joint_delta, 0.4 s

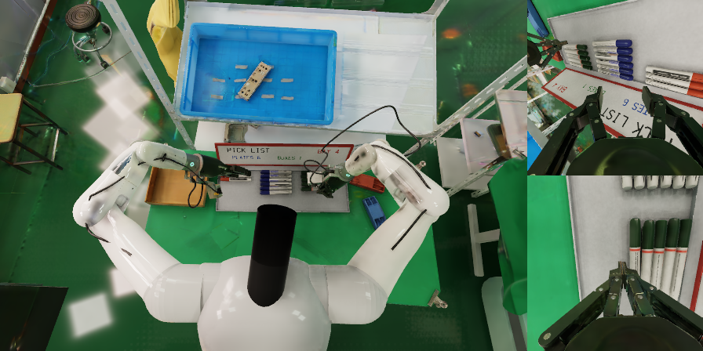R joints 111 -47 -93 71 -82 -72 25, 382 -239 51, -2 20 -98, 100 1 -2, 0. L joints -109 40 81 -76 65 67 76, 419 84 157, 13 -62 -78, 10 79 -61, 59. Camera 32 10 1247, 33 -1 -94, 1 -100 1

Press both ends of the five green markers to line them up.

R501502502502502499501500 L500500500500500500500501
